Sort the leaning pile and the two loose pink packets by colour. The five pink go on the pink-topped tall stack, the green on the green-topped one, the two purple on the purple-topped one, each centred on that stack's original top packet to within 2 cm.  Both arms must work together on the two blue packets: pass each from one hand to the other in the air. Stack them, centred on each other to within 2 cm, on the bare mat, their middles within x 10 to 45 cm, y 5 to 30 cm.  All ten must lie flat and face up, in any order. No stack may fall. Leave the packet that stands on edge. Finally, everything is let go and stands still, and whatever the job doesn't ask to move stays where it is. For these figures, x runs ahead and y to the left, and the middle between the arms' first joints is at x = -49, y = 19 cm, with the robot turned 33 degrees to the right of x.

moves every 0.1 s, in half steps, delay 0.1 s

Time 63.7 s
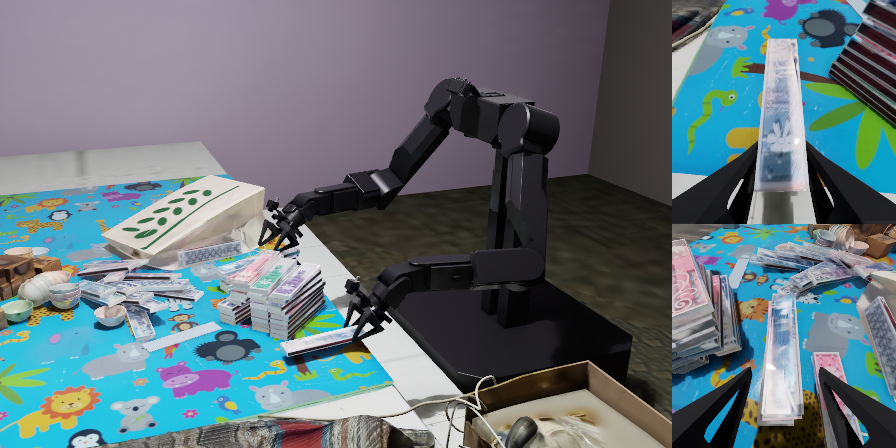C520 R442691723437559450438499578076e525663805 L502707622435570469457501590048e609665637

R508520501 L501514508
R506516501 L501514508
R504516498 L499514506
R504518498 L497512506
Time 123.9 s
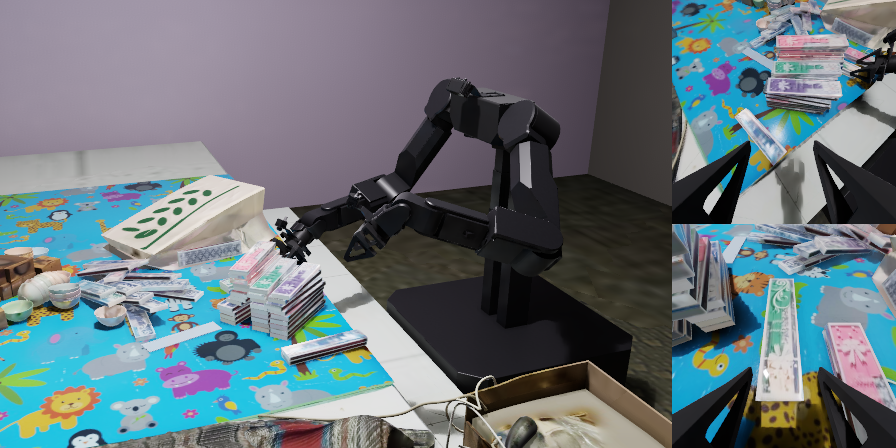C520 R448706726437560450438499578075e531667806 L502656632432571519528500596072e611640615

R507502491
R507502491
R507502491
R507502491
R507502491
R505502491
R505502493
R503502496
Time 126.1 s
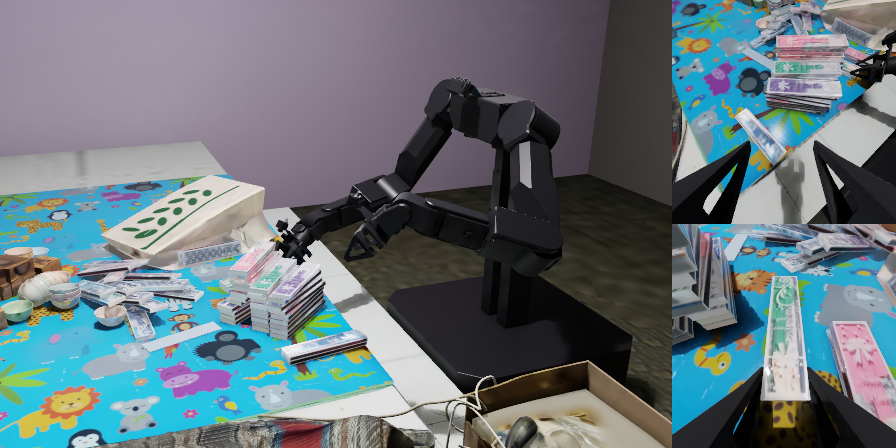C520 R449706725438560450437499578048e531667805 L502656632432571519528500596072e611640615

R498498500500500500488
R498498500500500500488
R488464498
R475432495
R448398490
R421370484495502507490
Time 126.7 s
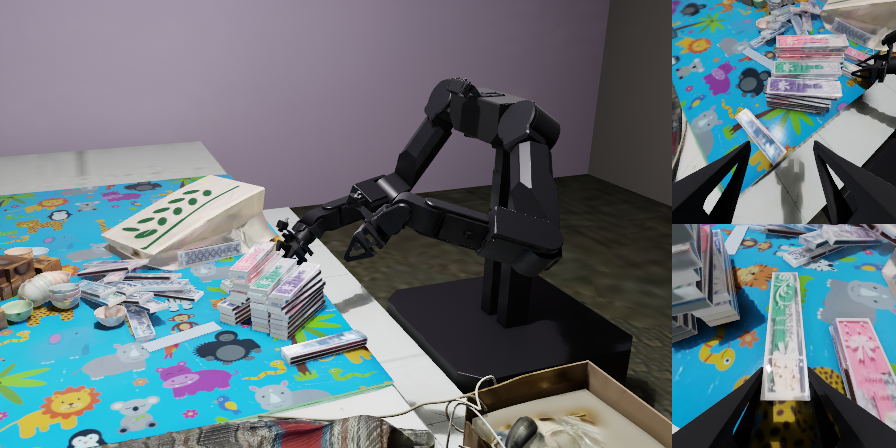C520 R450705724442565452436500577048e530666805 L502656632432571519528500596072e611640615

R424380485492502513490
R417378484491496511490
R422390486495490505490
R398366487497490508490
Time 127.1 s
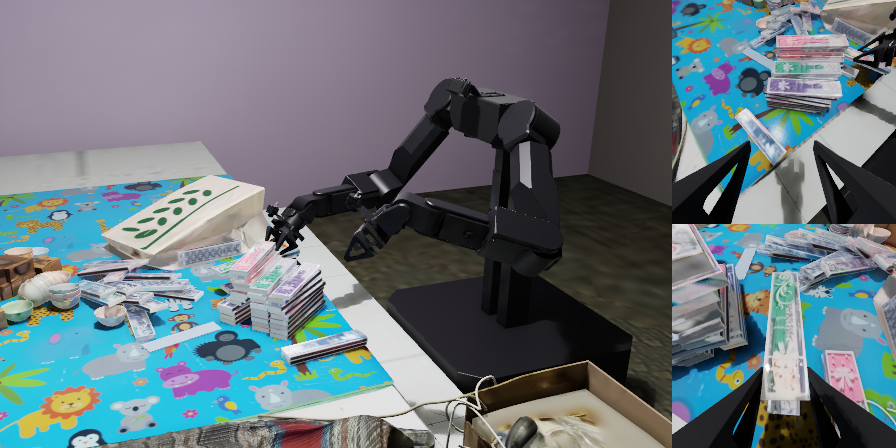C520 R442690719444563447432501573048e521659802 L502656632432571519528500596072e611640615

R393356485495488511490
R415362480497488508490
R435372476499488504490
R486384455497484504490
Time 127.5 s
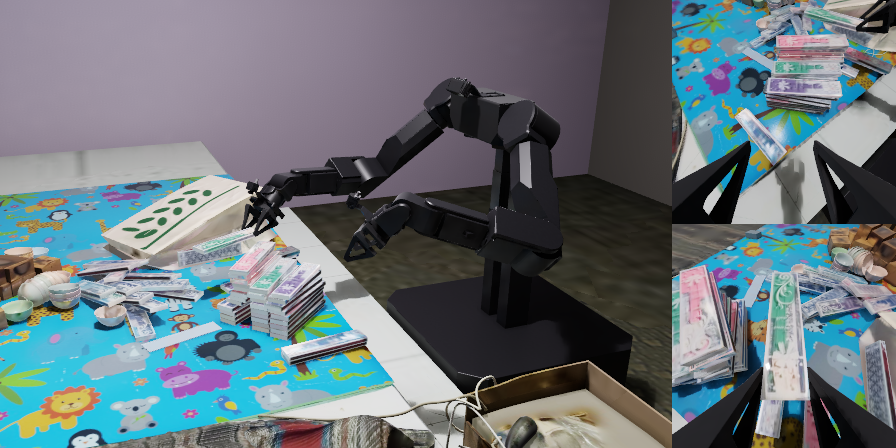C520 R430671714450562440423501564048e511648798 L502656632432571519528500596072e611640615

R520390447497486506490
R552410433495482507490
R562418428491482509490e505510475
R559434438491484507490e509516477
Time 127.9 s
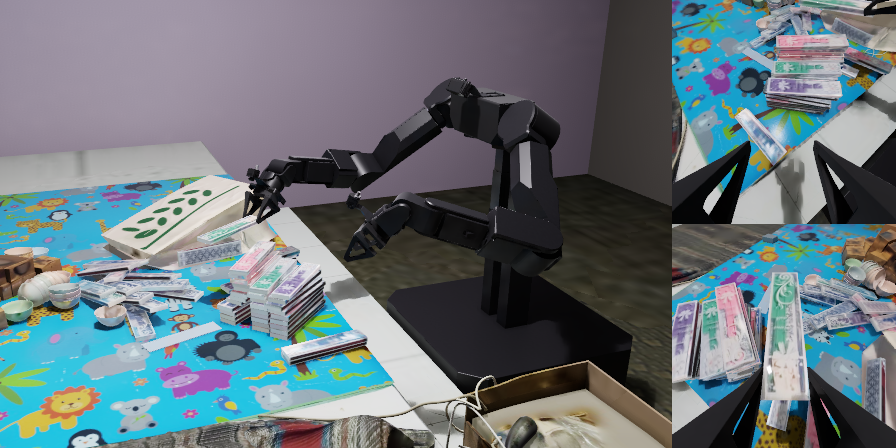C520 R435661708455564437419500558048e508645795 L502656632432571519528500596072e611640615

R558450448493486505490
R559470456496488502490
R561474456496488502490
R564476448494486503490
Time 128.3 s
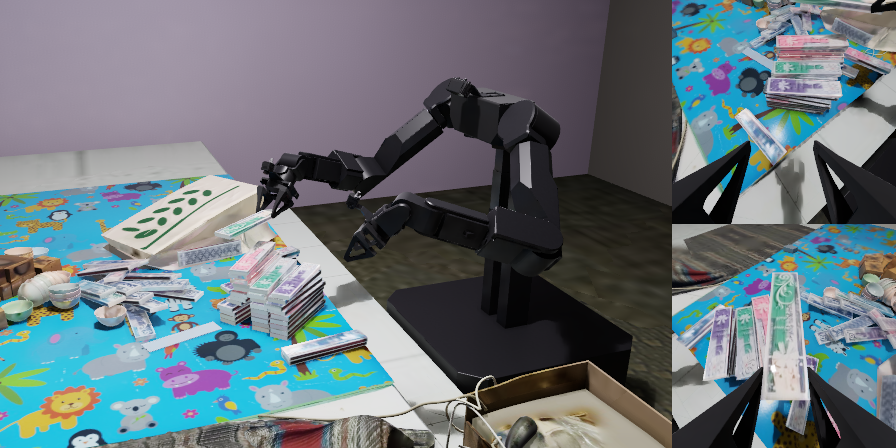C520 R446655698460562433414500551048e510647791 L502656632432571519528500596072e611640615

R565484442494484503490
R564492444496484502490
R553516453498486502490
R543534460498486502490
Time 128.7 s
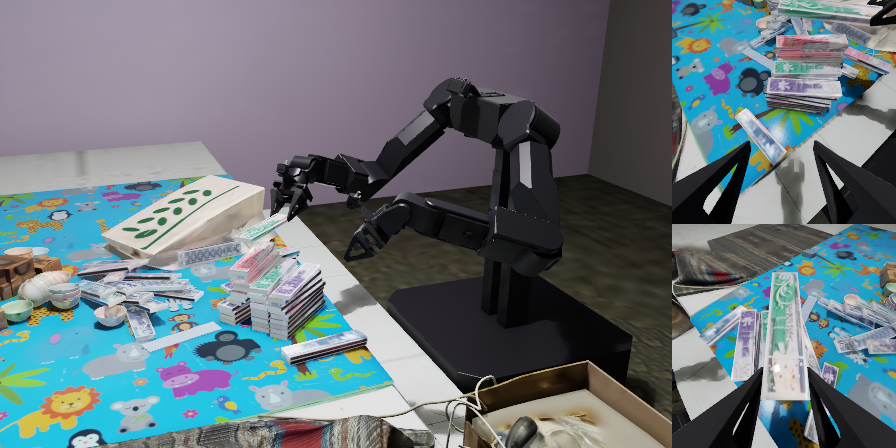C520 R458655687466560428409499542048e512651787 L502656632432571519528500596072e611640615

R536546467500488500490
R520532481500494498490
R507532493
R500532498
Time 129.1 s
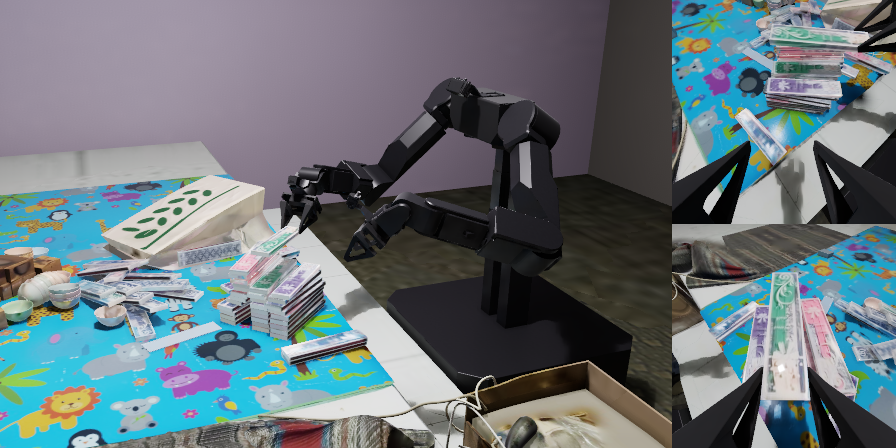C520 R463661683470559425407499536048e514653785 L502656632432571519528500596072e611640615

R500540500
R502536498
R500526498
R500518496
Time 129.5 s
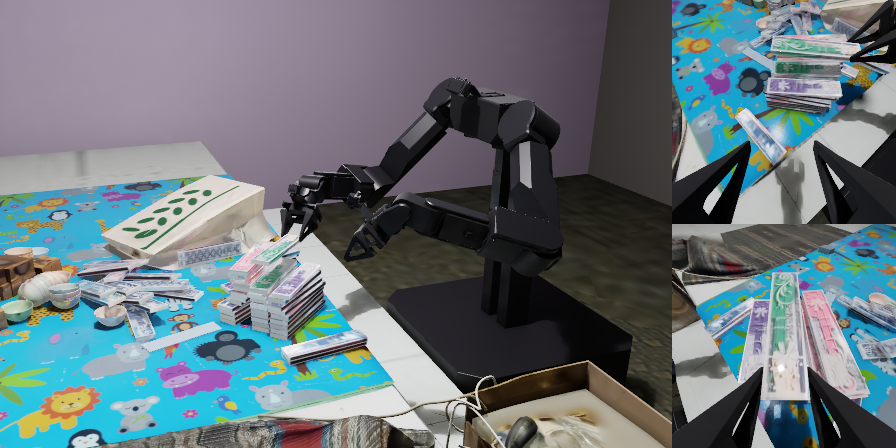C520 R464667683470560425407499536048e515654785 L502656632432571519528500596072e611640615

R502518498
R502520498
R502520498
R502518498
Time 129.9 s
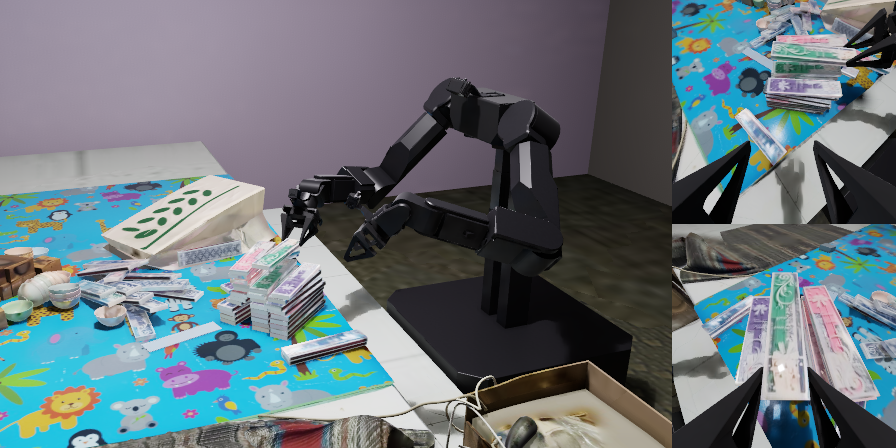C520 R464670682470560425407499536048e516655785 L502656632432571519528500596072e611640615

R500510498
R500506498
hold
hold
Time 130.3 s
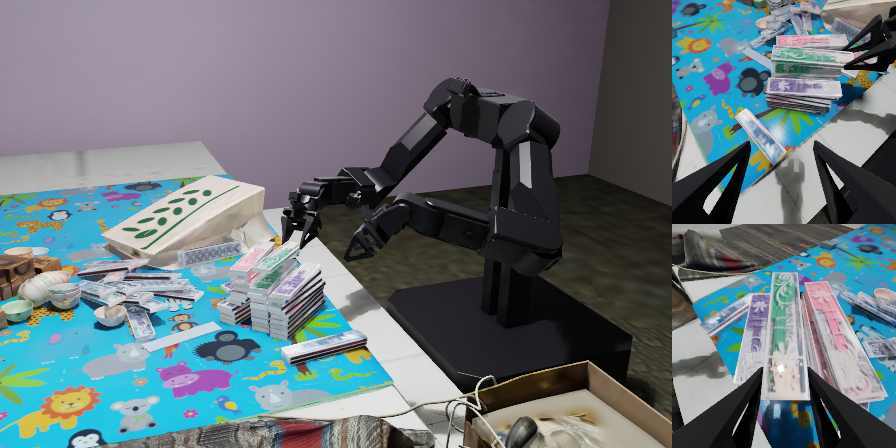C520 R464672682471560425407500536048e516655785 L502656632432571519528500596072e611640615

hold
R498514500502500498490
R496524500
R494526503
R494524503
R496522502504500498490
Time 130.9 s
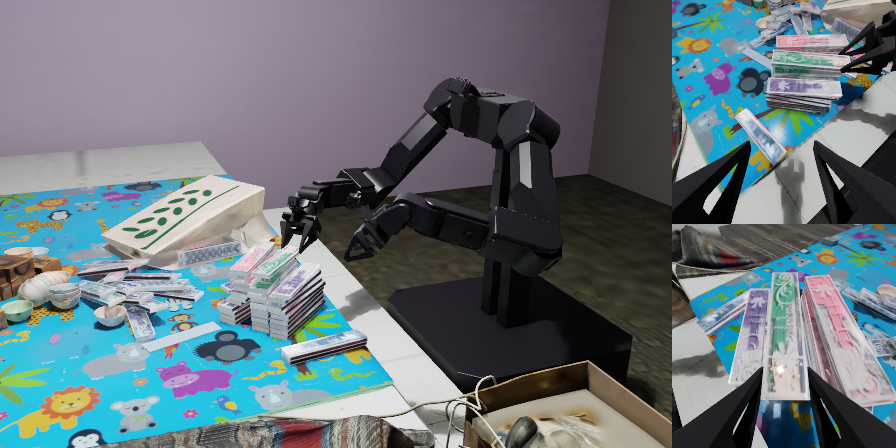C520 R463676682471560426407500536048e516655785 L502656632432571519528500596072e611640615

R496522502
R496514500
R496512500
R494512501
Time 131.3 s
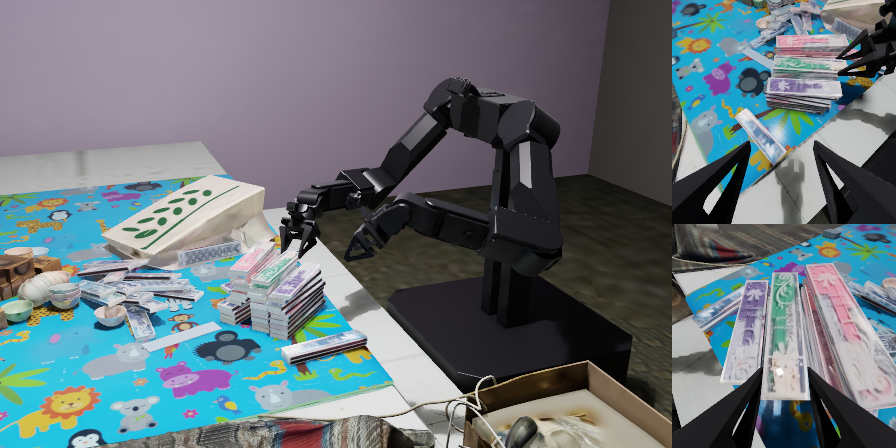C520 R463679683472562426407500536048e516655785 L502656632432571519528500596072e611640615

R496510500
R498506500
hold
hold
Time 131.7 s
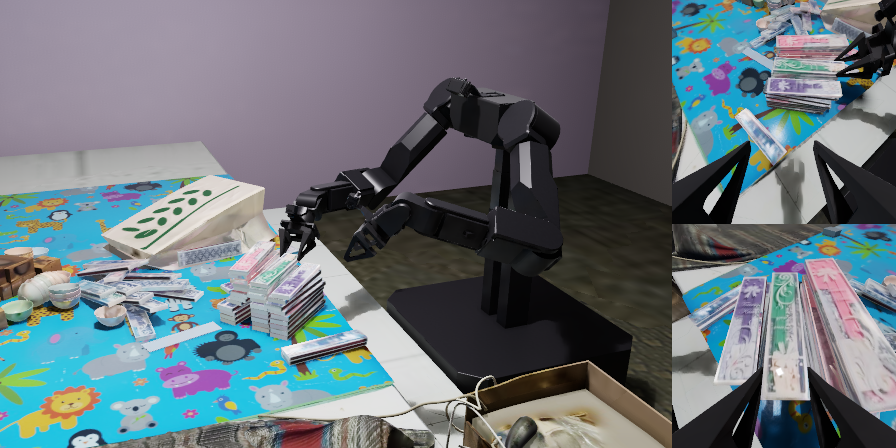C520 R462681683472562427407500536048e516655784 L502656632432571519528500596072e611640615

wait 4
R498500500502500498514
R498500500502500498512
R498498500500500500509
R498494500
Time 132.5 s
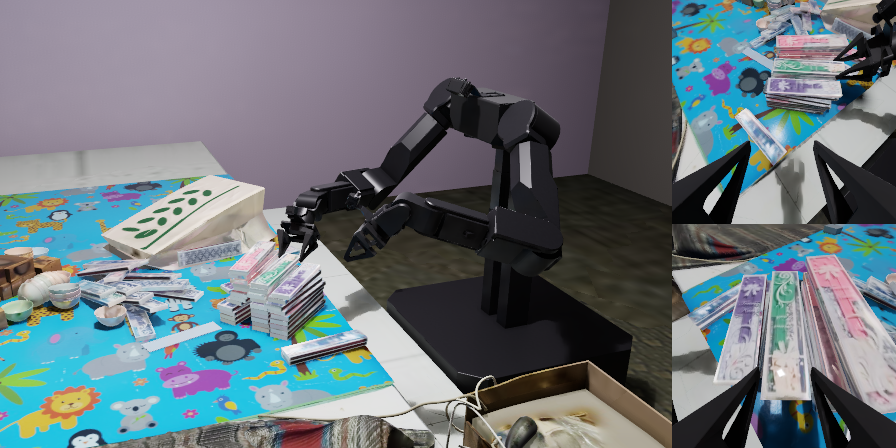C520 R463681683472563427407501536059e516655784 L502656632432571519528500596072e611640615

R498494500
R498494500
R498472500
R498450500
R491422511496504502500
R484396518493510505500
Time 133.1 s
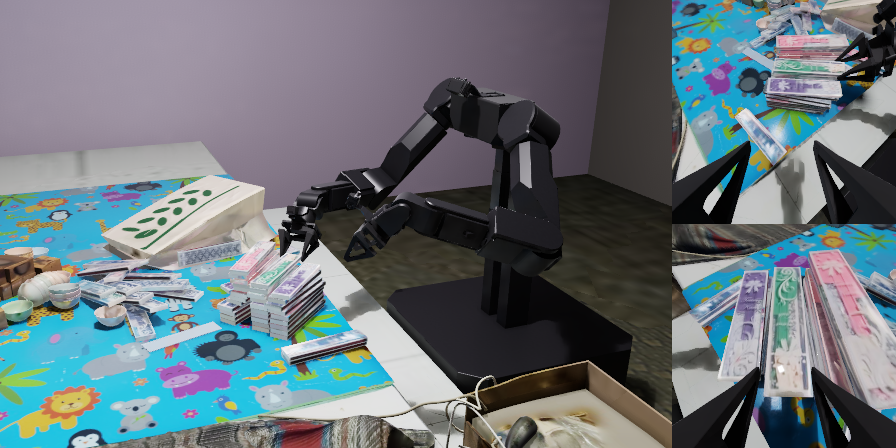C520 R464680683473565429407501536059e516655785 L502656632432571519528500596072e611640615

R475402541491514507500
R467422562493516507500
R465448575497518504500
R469484574496520502520
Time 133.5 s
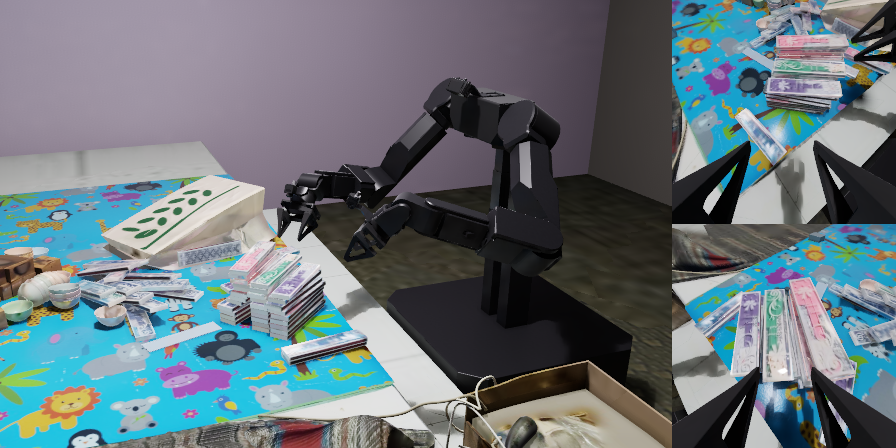C520 R460667690465563431411500545059e516656788 L502656632432571519528500596072e611640615

R476512569496518502520
R476526569498516502512
R468532570498520502500
R468536564498522502500
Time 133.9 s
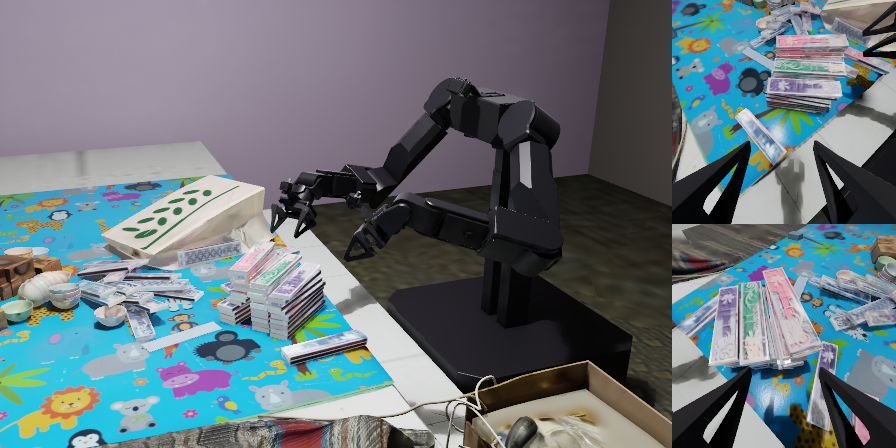C520 R455671702456562435417500557077e520659796 L502656632432571519528500596072e611640615

R477542557500518500500
R479550557500518500500
R471556560500522502500
R473562562502520500500
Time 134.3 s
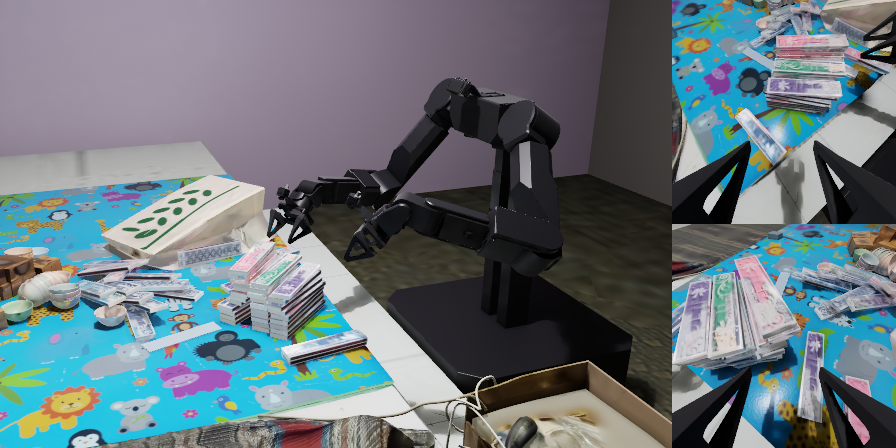C520 R452678709447559439424500565077e524662799 L502656632432571519528500596072e611640615

R477572557504520498500
R475570558502522500500e529522508
R478566551502520498500e527522505
R489548538501514494500
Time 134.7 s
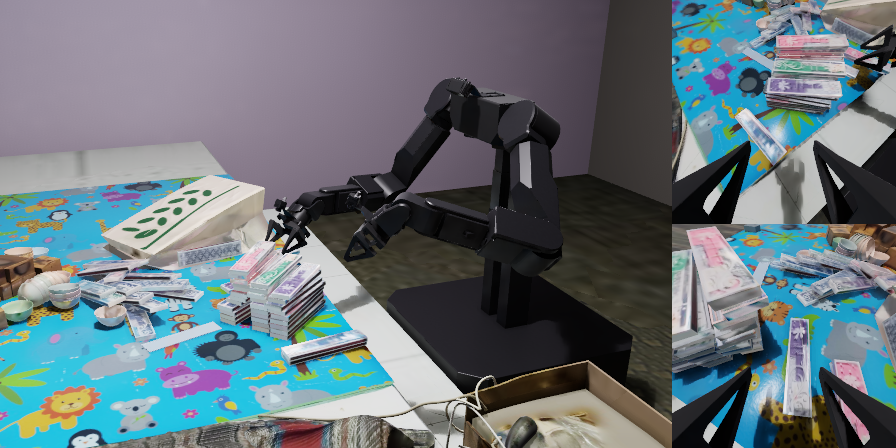C520 R447691718439559447433498574077e528666801 L502656632432571519528500596072e611640615

R496536517500508496500
R493528509498508500500
R494538515500508498500
R498538516500508496500
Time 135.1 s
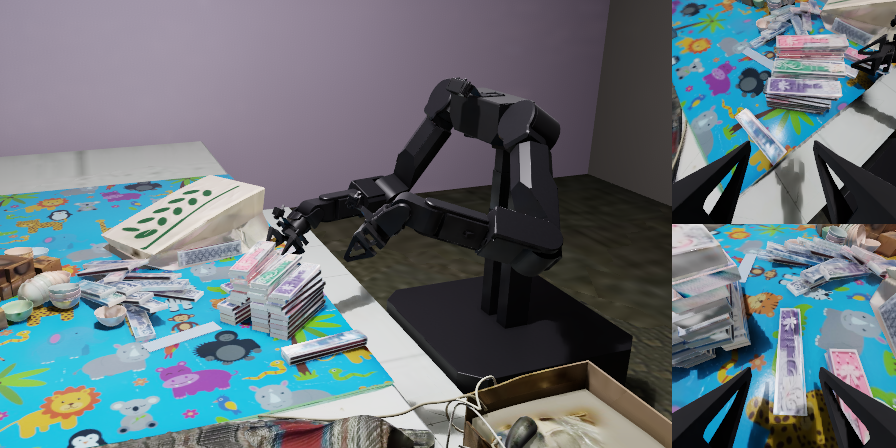C520 R447696719438559449436499577077e530667801 L502656632432571519528500596072e611640615

R498530516500506498500
R498524512
R496522513500506498500
R496522513502506498500
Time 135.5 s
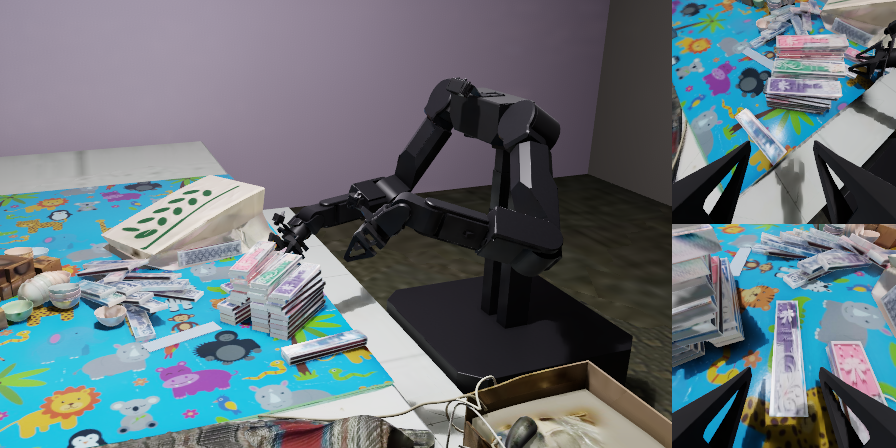C520 R446700721436559450438499578077e531668800 L502656632432571519528500596072e611640615

R499520510
R498518512
R499514510
R499510510
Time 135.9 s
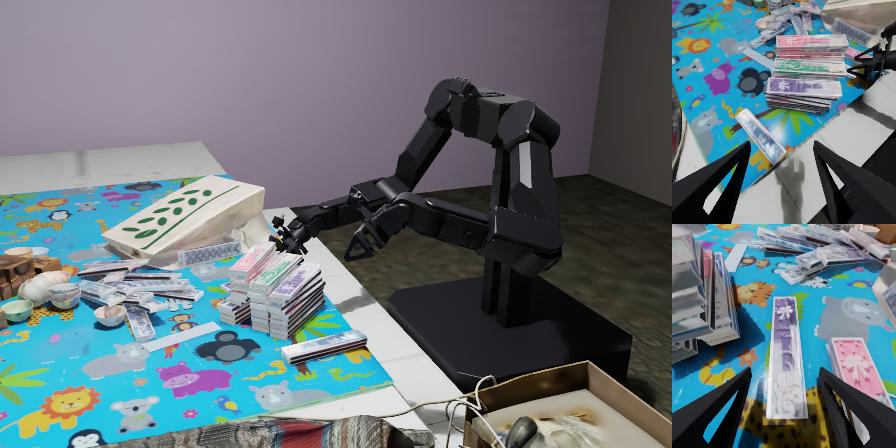C520 R446702721436559451439499579077e531668800 L502656632432571519528500596072e611640615

R499506508
R499506508
R499506508
R499506508
R499506508
R499504508
R499502504
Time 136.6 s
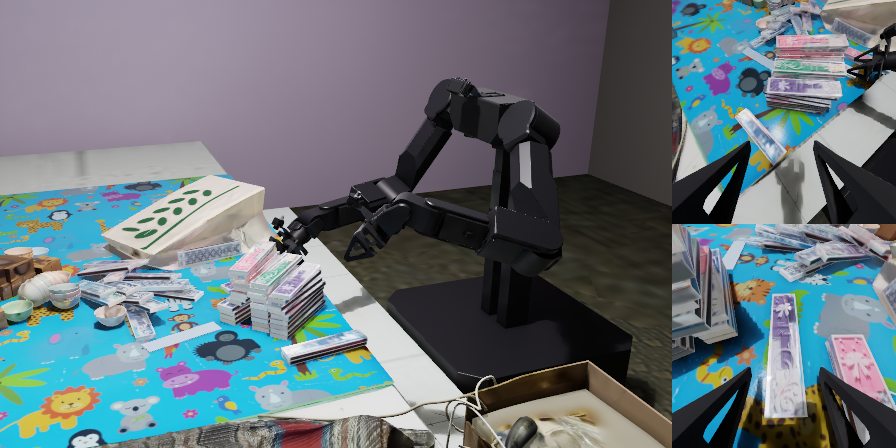C520 R446703722436560452439499579077e531668800 L502656632432571519528500596072e611640615

hold
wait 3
R500508502
R502516500500502500500
R504522501
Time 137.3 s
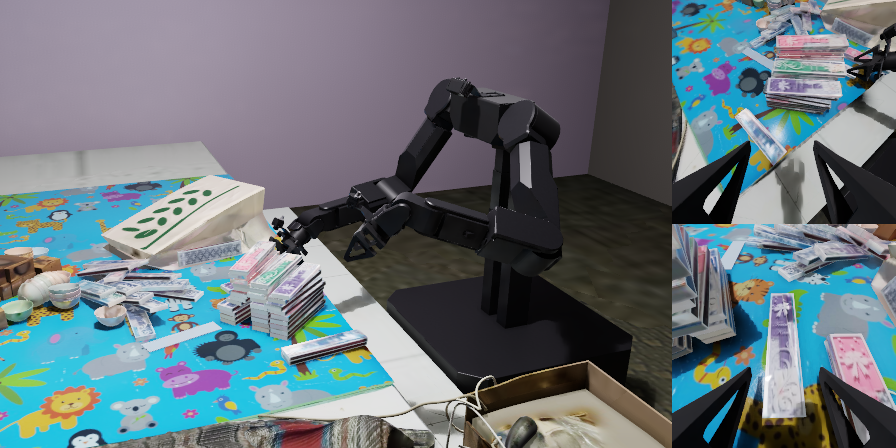C520 R446704722436559452439499580077e532668800 L502656632432571519528500596072e611640615

R508520497
R504516500
R502514500
R502516498
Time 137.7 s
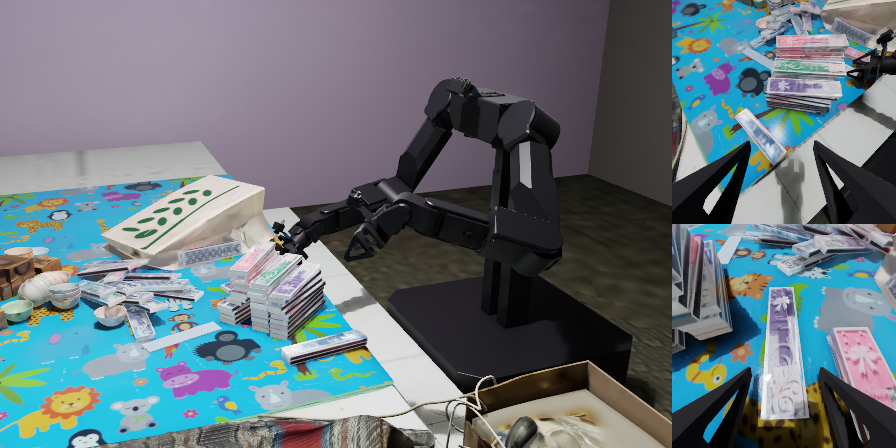C520 R446707723435560453440499580077e532669799 L502656632432571519528500596072e611640615

R503514496
R503512496
R503506496
R503502496
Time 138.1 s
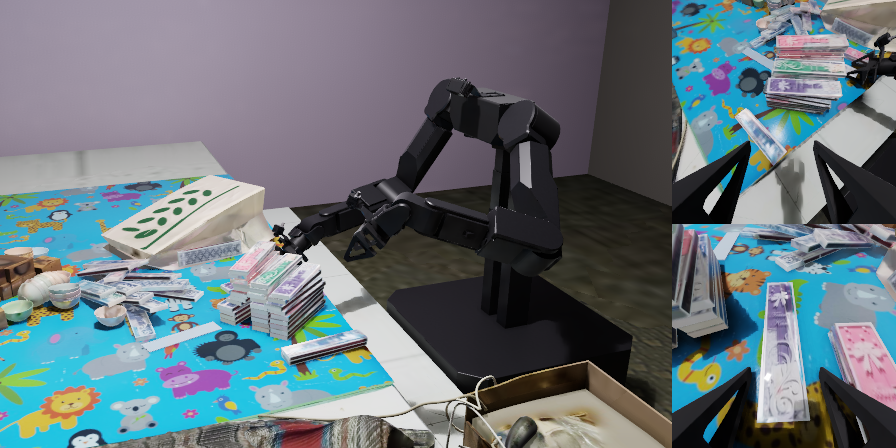C520 R446709723435560453441499580077e532669799 L502656632432571519528500596072e611640615

R503500496
R503500496
R503500496
R503500496
R501500496
R501500496
R501500496
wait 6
R500498500500500500460
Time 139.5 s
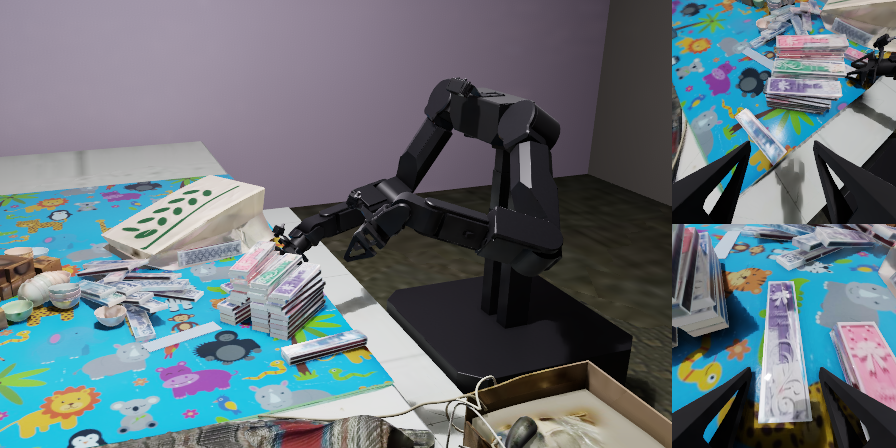C520 R446709723436560453440499580077e532669799 L502656632432571519528500596072e611640615

R500498500498500500460
R500498500498500500471
R500498500500500500487
R500500502500500498487
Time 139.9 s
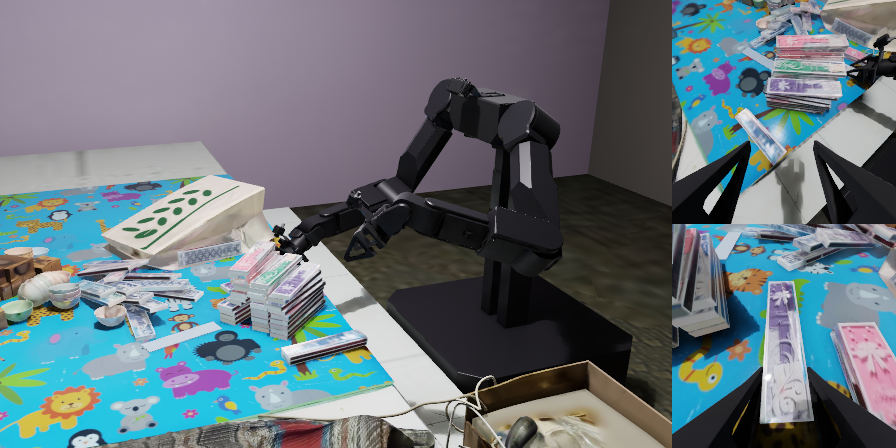C520 R446709722435560452440499580049e532669799 L502656632432571519528500596072e611640615

R498498502500500500487
R488464499
R478430501
R451392498
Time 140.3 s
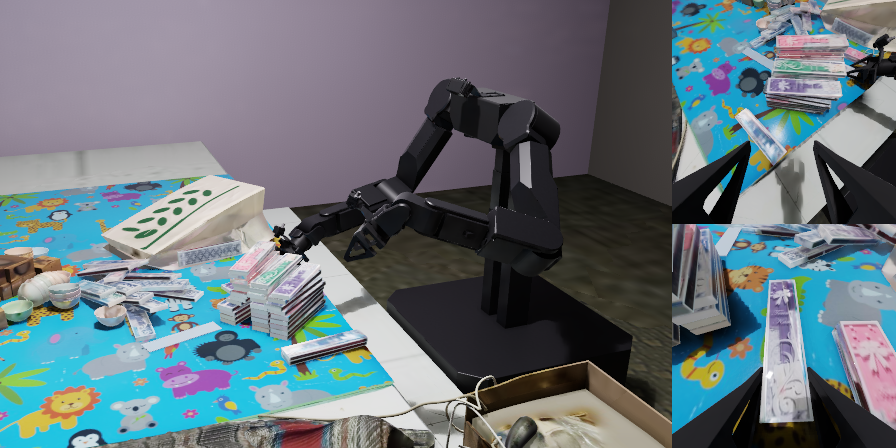C520 R447709722438562453439499580049e532669799 L502656632432571519528500596072e611640615

R426360491493502507490
R423370495492504513490
R416358492490502517490
R423370493495500509490
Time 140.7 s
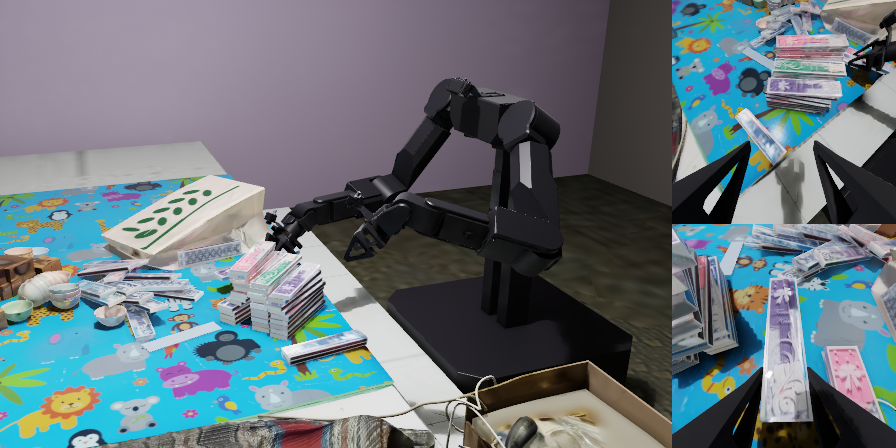C520 R442696720439564453439500579048e525664797 L502656632432571519528500596072e611640615

R412350487495496509490
R423372495493498511490
R431384496495498509490
R448394486498492502490
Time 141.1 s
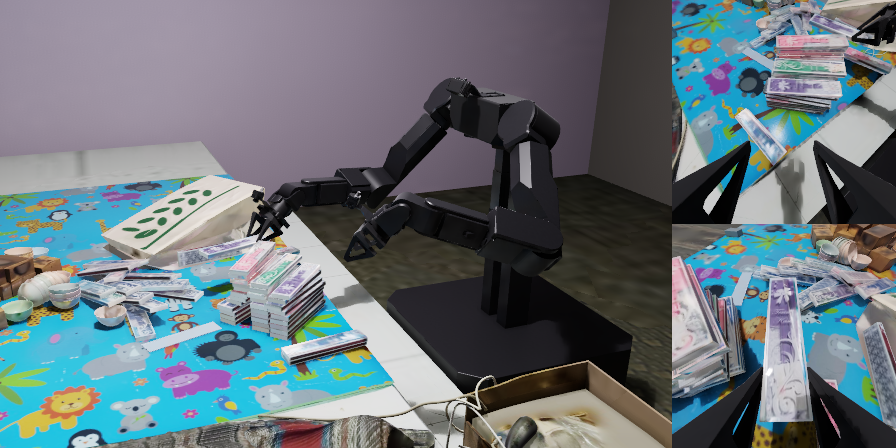C520 R433680715440562449435500576048e518657794 L502656632432571519528500596072e611640615

R443360467497488506490
R470346439493486511490
R501368427495486509490
R534410417495484507490
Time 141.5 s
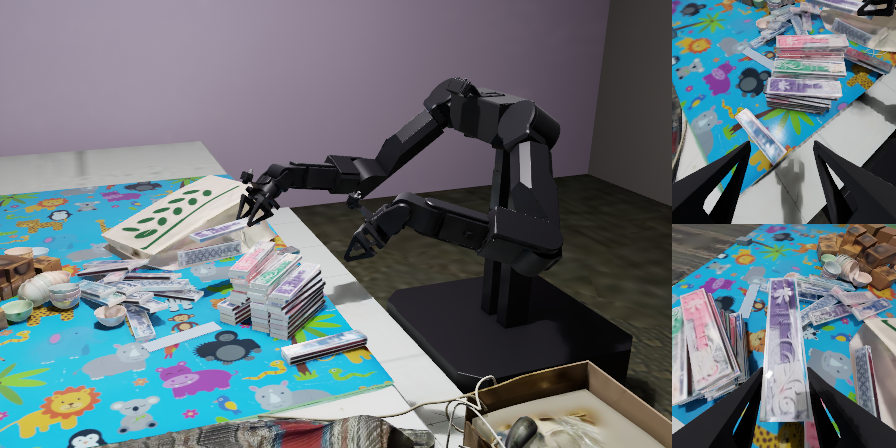C520 R428665711445564446430500572048e511649790 L502656632432571519528500596072e611640615

R544416418493484509490
R540412431491486509490e498494464
R541424439491488509490e502500468
R547436440493488509490
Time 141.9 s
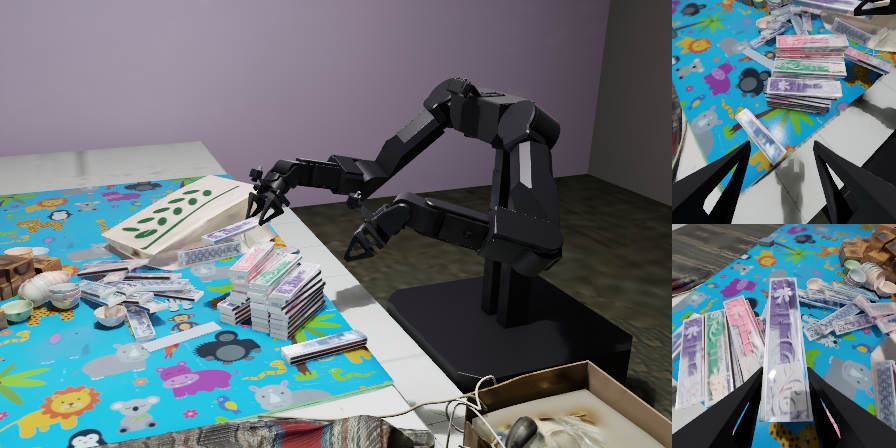C520 R439658696451563440423501564048e511649783 L502656632432571519528500596072e611640615

R552448445495488507490
R532464468495492507490
R540480467497492504490
R550496466498492502490
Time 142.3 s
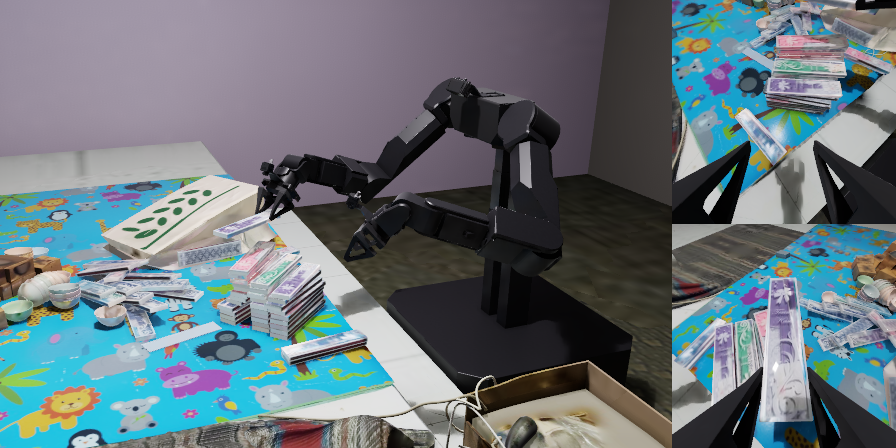C520 R446653688453561437420500560048e512650778 L502656632432571519528500596072e611640615

R569500451496488502490
R550496464496490502490
R547498470496490502490
R547504474499490504490
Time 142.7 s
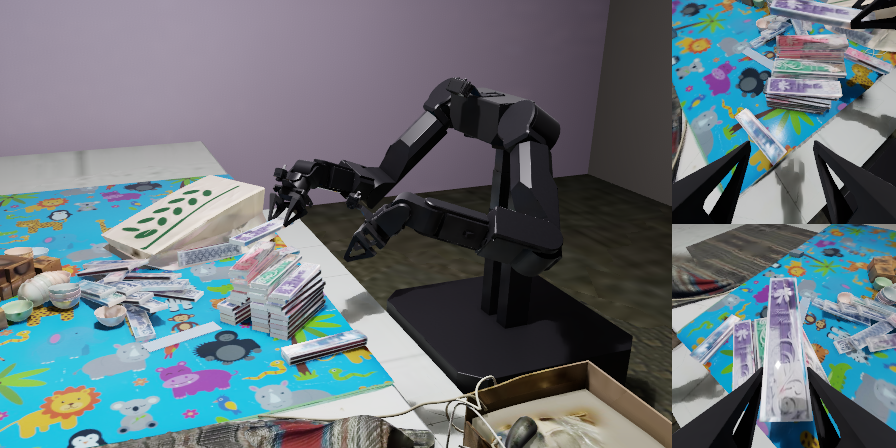C520 R455655681457561433416500555048e515653775 L502656632432571519528500596072e611640615

R566516464498488502490
R551508470498490500490
R545508474496492502490
R542514481497492504490
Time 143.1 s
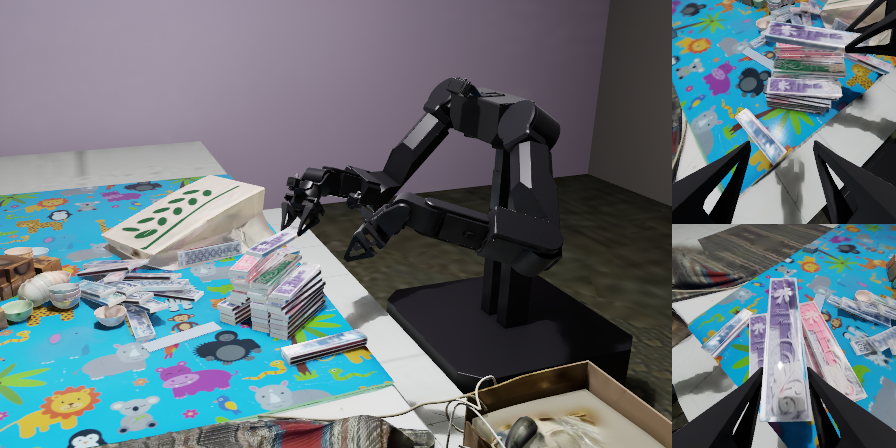C520 R464659676461561431413500550048e519657774 L502656632432571519528500596072e611640615

R557530475498488502490
R546522478498490500490
R530512484496494500490
R517510492
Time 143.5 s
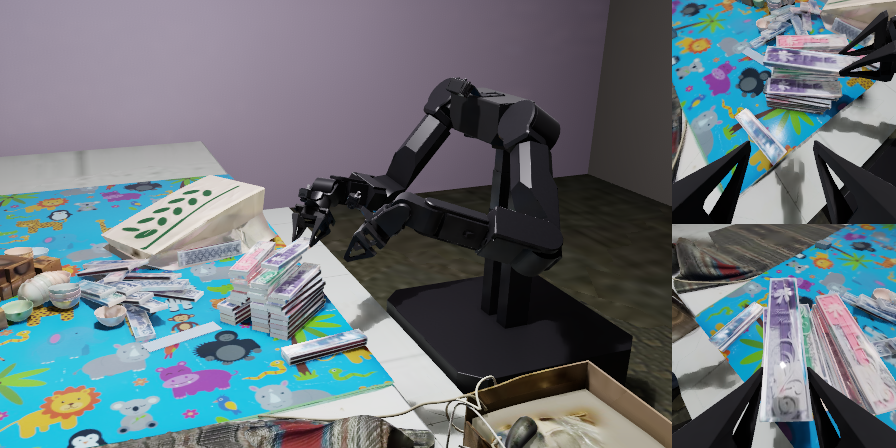C520 R471666672464562430411500545048e522659773 L502656632432571519528500596072e611640615

R519520494e503504510
R521520493e501502510
R514514498
R504510503
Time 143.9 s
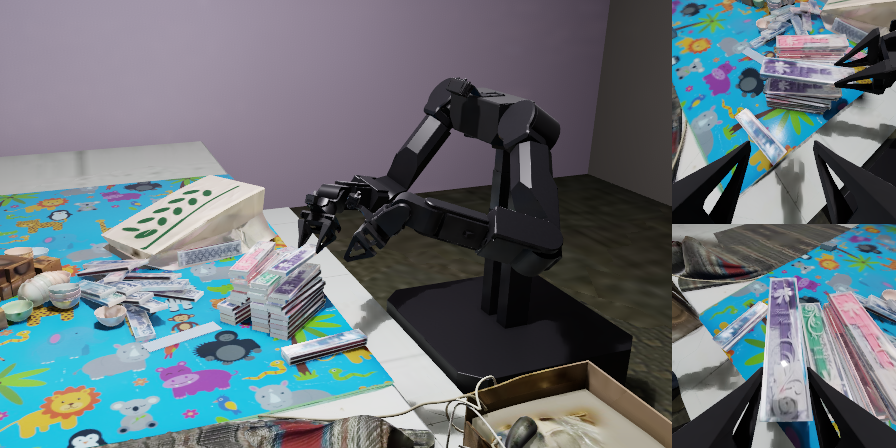C520 R475669669465560428410500543048e523660773 L502656632432571519528500596072e611640615

R505514505
R506514503500498500490
R504514503
R503512506
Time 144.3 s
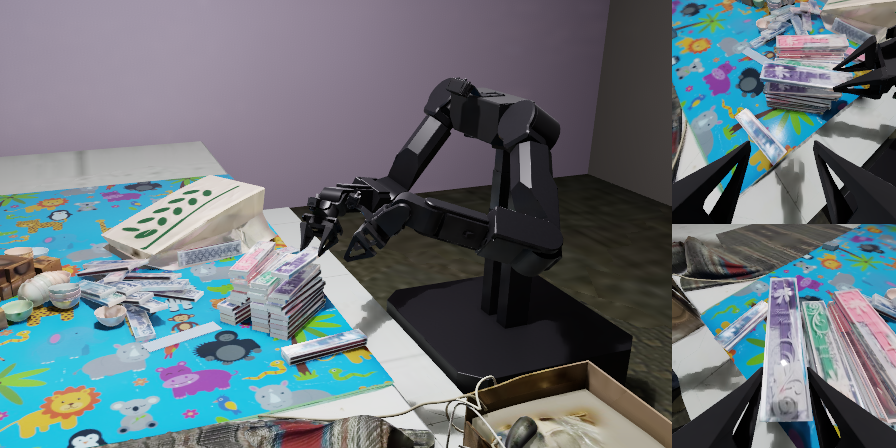C520 R477671668466559427409500542048e523661773 L502656632432571519528500596072e611640615

R501512508
R499510508
R495504507
R495504507
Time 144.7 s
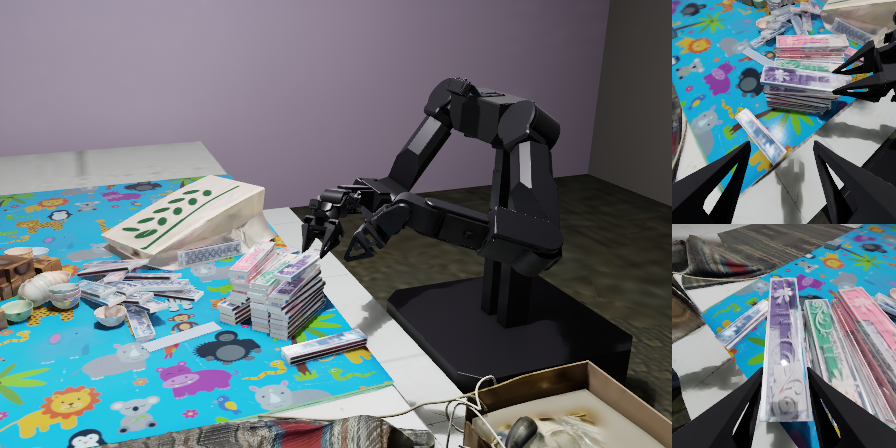C520 R478672669466560427409500542048e524662774 L502656632432571519528500596072e611640615

R495504507
R495502509
R493502509
R495502509
R495502507
R495502507
R495502507
R495502509
R495502509
R495502507
R495502507
R495502507
R495502507
R495502507
R495502507
R495502507
R497502504
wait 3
R500512502
R498522502502502498490
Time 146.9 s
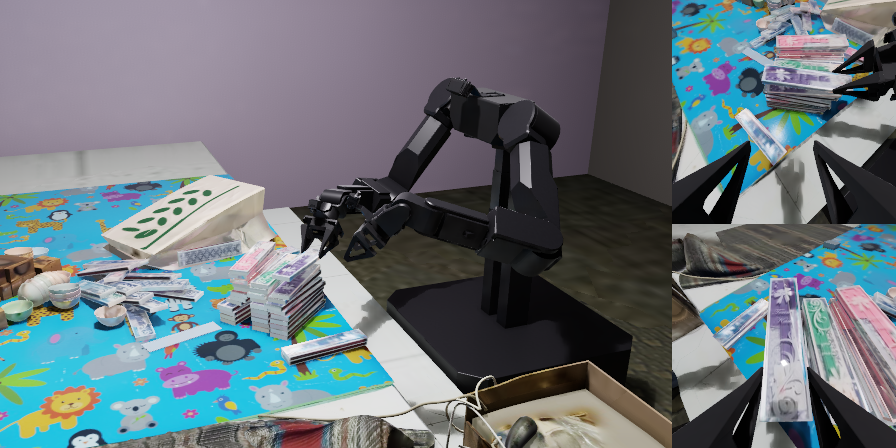C520 R477673669465559427410500543048e524662774 L502656632432571519528500596072e611640615

R499528504
R498526502
R500520500502500498490
R500520500
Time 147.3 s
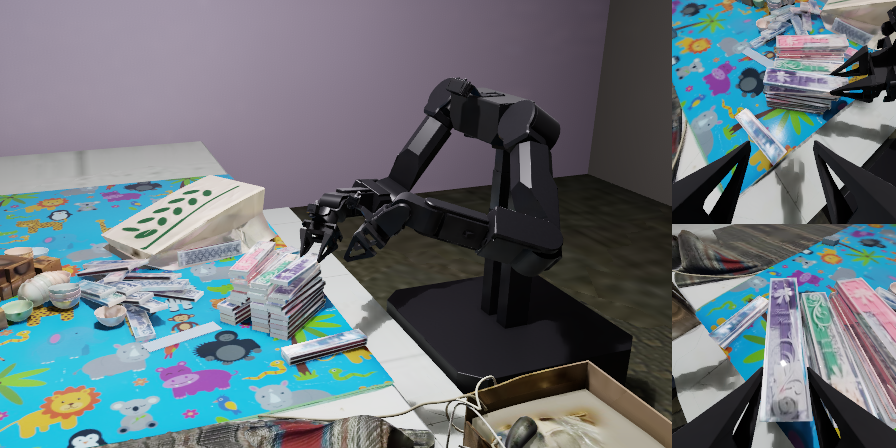C520 R476676670465560428410500544048e524662774 L502656632432571519528500596072e611640615

R502518500504500498490
R504516500
R504514498502500498490e492494503
R504512498e490492503
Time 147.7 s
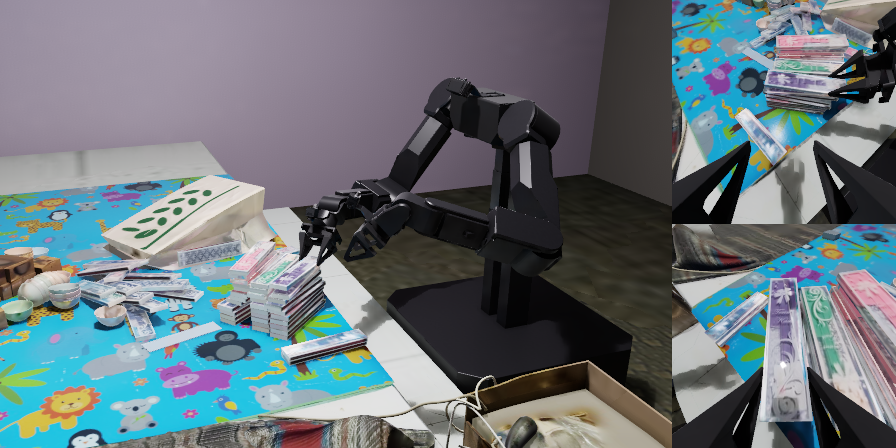C520 R476679670465561429410501544048e524662774 L502656632432571519528500596072e611640615

R502510500
R494498501
R494498501
R494498501
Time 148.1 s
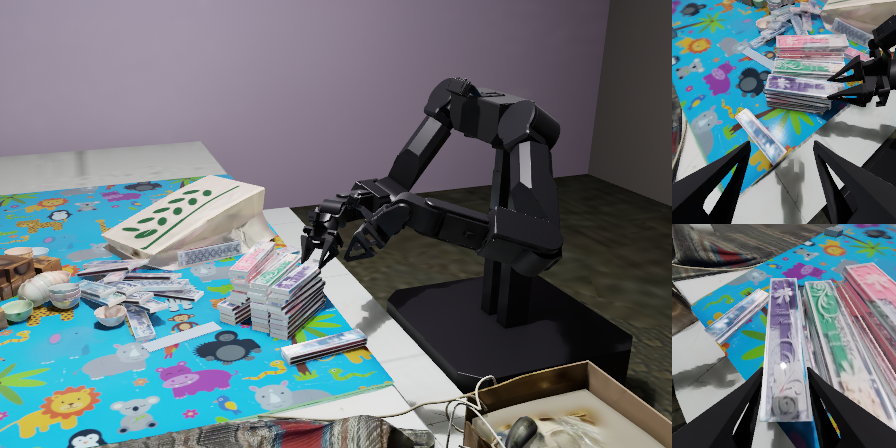C520 R477681670466562429410501544048e524662775 L502656632432571519528500596072e611640615

R494498501
R496496500
R494496499
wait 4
R496498500502500500514
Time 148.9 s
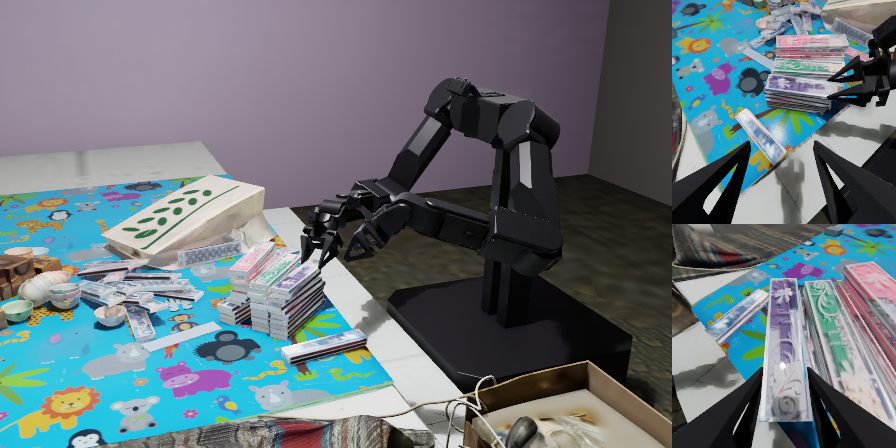C520 R477681670466562429410501544048e524662775 L502656632432571519528500596072e611640615

R496498500502500500514
R496496499500500500511
R496492499
R494492499
